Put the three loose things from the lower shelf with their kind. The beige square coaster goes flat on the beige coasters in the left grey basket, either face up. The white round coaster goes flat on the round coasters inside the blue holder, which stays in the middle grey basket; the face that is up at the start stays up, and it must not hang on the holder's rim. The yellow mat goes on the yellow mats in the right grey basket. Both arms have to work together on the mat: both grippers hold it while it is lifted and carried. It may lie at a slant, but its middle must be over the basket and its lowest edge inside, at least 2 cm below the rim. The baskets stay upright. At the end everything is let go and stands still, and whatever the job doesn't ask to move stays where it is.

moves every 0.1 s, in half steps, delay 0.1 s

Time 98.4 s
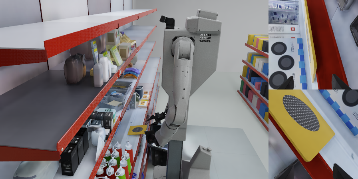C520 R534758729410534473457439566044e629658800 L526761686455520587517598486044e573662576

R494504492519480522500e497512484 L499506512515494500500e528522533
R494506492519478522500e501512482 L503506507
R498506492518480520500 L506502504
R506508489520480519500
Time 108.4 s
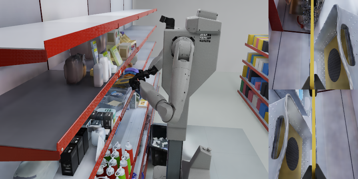C520 R499660758419512443480402507003e612589846 L492660732457513589519598494004e563667586

R499494498 L501496502
L503498501
hold
hold
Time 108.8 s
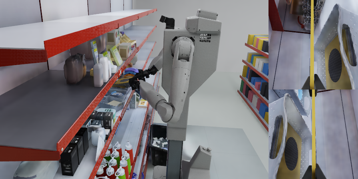C520 R499659759419512442481402506003e611589846 L492660732457513589519598495004e562667586

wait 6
R504514498498502486497 L503512501496504486497
R507528497495504474497 L504528500493506475497
R505528497494504477497 L503526501494506477497
R504524500494504483497 L503524503494504483497
R502522499498504490497 L501520502496502491497
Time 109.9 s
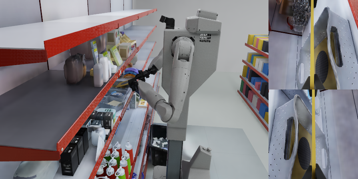C520 R500663758421522443467406510003e611589846 L492664732462521590533594491004e561667586

R500520500497502495497 L499520503497500495497
R500522500 L499520503
R498522501497502495497 L499520503498500496497
R500516500498502496524 L499516503498500496524
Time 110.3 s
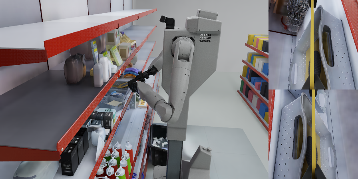C520 R500666758421524444464407511003e613592846 L492667732464524590536593490004e561667587

R500508500499500498524 L501508502499500498524
R501506502499500498517 L496506500497496499517
R502506504 L482508489496492500500
R503508505 L482510489494492501500
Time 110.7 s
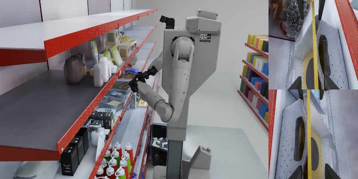C520 R500667757422524443463408511026e614594845 L495667734468523592537592490026e561667587

R502508504 L482510489494492501500
R502506504 L485508491496494500500
R501504502 L490506493
R501504502 L496504495
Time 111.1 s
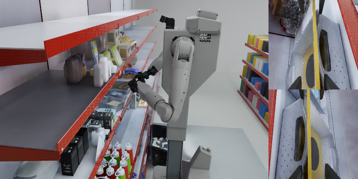C520 R500667758421524443463408511026e614594845 L493668733465524591537592490026e561667587

R514498511 L503498483
R529494520 L510494469
R538496525 L517490459
R527498516 L511500471
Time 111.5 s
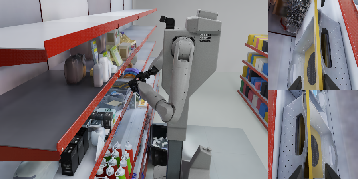C520 R503666760421523444463408513026e610587847 L494666730465524590537592490026e563666585

R527496516 L511498471
R534494517 L519494469
R542498514 L527490472
R529494511 L525500473
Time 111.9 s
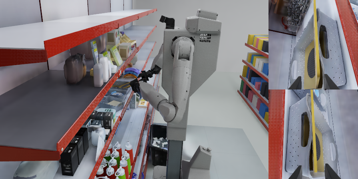C520 R509665763421524443463408513026e603573848 L497665725465524590537592490026e565663579

R523494507 L517498479
R513496505 L509498487
R509496505 L508498490
R511494504 L508498490
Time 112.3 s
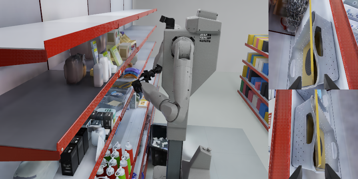C520 R514665765422525443462408512026e599566848 L501665722465525590537592489026e568661575

R513496505 L510498489
R512496503e506490499 L510498489
R511494504e511492499 L510498489
R505490502 L508498490
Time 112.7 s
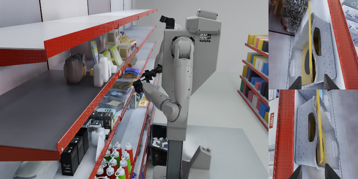C520 R517665766422526444461409512026e599563848 L503665720465525590538592489026e569660573

R497490499 L503500492
R497494499 L500500496
R497496499
R497496499
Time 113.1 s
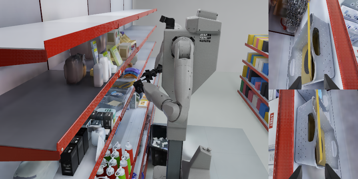C520 R518665766422526444462408512026e600563848 L504665719465525590538592489026e570659571

R498496501
R497496499
hold
hold
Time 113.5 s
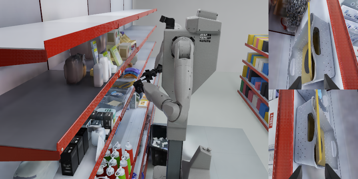C520 R518664766422525443462408512026e600563848 L504665719465525590538592489026e570659571

hold
hold
hold
hold
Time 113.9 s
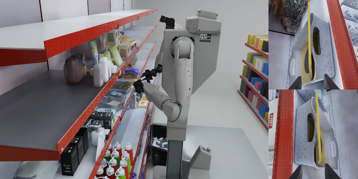C520 R518664766422525443462408512026e600563848 L504665719465525590538592489026e570659571

hold
hold
hold
hold
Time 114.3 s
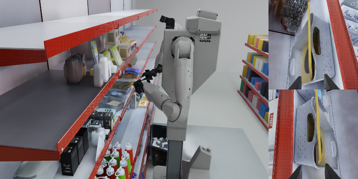C520 R518664766422525443462408512026e600563848 L504665719465525590538592489026e570659571

done
